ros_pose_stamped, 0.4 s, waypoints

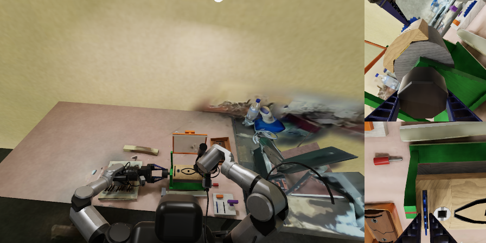R 385 -157 183, 21 -1 -98, 1 100 -1, 12. L 405 72 105, 0 -100 1, -55 -1 -84, 54. Camera -91 -22 1077, 70 -1 -71, 2 -100 3
right_pose: {position: {x: 0.3845, y: -0.1571, z: 0.1831}, orientation: {x: 0.005, y: 0.994, z: -0.004, w: 0.106}}
right_gripper: {position: 0.0120}
left_pose: {position: {x: 0.4047, y: 0.0716, z: 0.1052}, orientation: {x: 0.203, y: -0.674, z: 0.680, w: 0.202}}
left_gripper: {position: 0.0543}

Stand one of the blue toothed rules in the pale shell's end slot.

right_pose: {position: {x: 0.3798, y: -0.1568, z: 0.2036}, orientation: {x: 0.004, y: 0.994, z: -0.005, w: 0.105}}
left_pose: {position: {x: 0.4046, y: 0.0717, z: 0.1052}, orientation: {x: 0.205, y: -0.675, z: 0.679, w: 0.204}}
left_gripper: {position: 0.0297}
